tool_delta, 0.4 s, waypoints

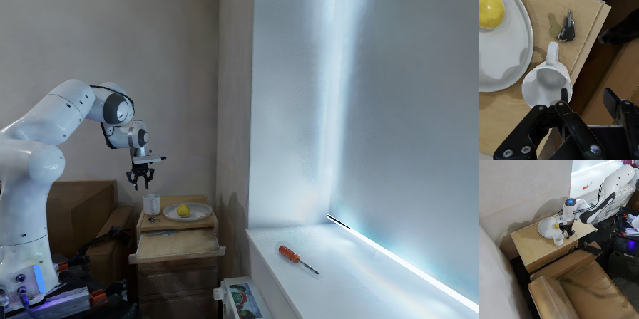R -503 348 1425, 3 100 4, -81 5 -59, 50. Camera 550, 0 13 99, 100 -2 0

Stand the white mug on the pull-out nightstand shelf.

R487482503501502499499
